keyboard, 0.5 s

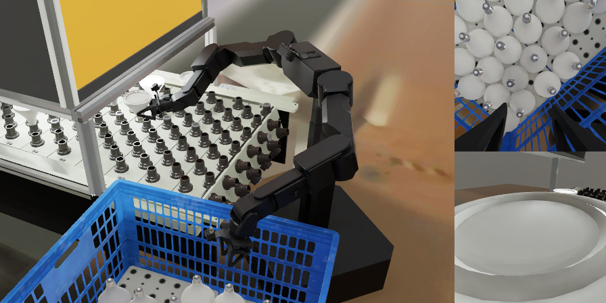R -374 1004 1778, -97 10 -24, -24 -1 97, 67. L 2 1065 996, -30 94 -16, -40 3 92, 49. Camera 1156, 0 56 83, 100 0 0

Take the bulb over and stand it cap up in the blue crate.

R> d55 r12 w6 q1 x3 L> a5 r10 s9 k11 e6 l5 z2
